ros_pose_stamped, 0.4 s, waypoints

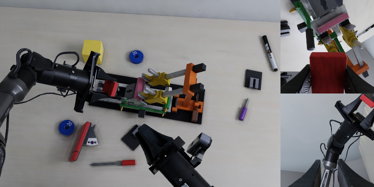R 192 -3 301, 66 74 7, -18 25 -95, 21. L 351 111 180, 15 -77 -61, 85 -22 48, 40. Camera -1 -14 951, 40 4 -91, 10 -99 0
right_pose: {position: {x: 0.1922, y: -0.0031, z: 0.3014}, orientation: {x: -0.594, y: 0.337, z: -0.154, w: 0.715}}
right_gripper: {position: 0.0211}
left_pose: {position: {x: 0.3509, y: 0.1110, z: 0.1804}, orientation: {x: 0.764, y: 0.473, z: -0.157, w: 0.410}}
left_gripper: {position: 0.0396}

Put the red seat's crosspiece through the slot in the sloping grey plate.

right_pose: {position: {x: 0.1922, y: -0.0041, z: 0.2860}, orientation: {x: -0.609, y: 0.342, z: -0.153, w: 0.699}}
right_gripper: {position: 0.0216}
left_pose: {position: {x: 0.3931, y: 0.1123, z: 0.1460}, orientation: {x: 0.740, y: 0.545, z: -0.198, w: 0.342}}
left_gripper: {position: 0.0000}
